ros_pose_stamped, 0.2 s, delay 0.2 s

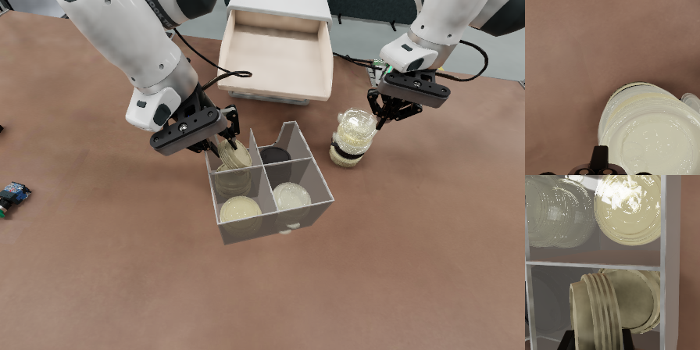R 561 -73 142, -15 41 -90, 31 -85 -44, 39. L 421 301 148, 1 1 -100, -24 -97 -1, 1. Camera 932 5 567, -59 2 -81, -9 99 9
right_pose: {position: {x: 0.5613, y: -0.0732, z: 0.1420}, orientation: {x: -0.960, y: -0.170, z: 0.039, w: 0.220}}
right_gripper: {position: 0.0387}
left_pose: {position: {x: 0.4206, y: 0.3011, z: 0.1483}, orientation: {x: -0.993, y: 0.121, z: -0.003, w: 0.003}}
left_gripper: {position: 0.0010}

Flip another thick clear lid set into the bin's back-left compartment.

right_pose: {position: {x: 0.5662, y: -0.0727, z: 0.1476}, orientation: {x: -0.959, y: -0.170, z: 0.039, w: 0.222}}
right_gripper: {position: 0.0504}
left_pose: {position: {x: 0.4207, y: 0.2993, z: 0.1443}, orientation: {x: -0.993, y: 0.122, z: -0.001, w: 0.002}}
left_gripper: {position: 0.0000}
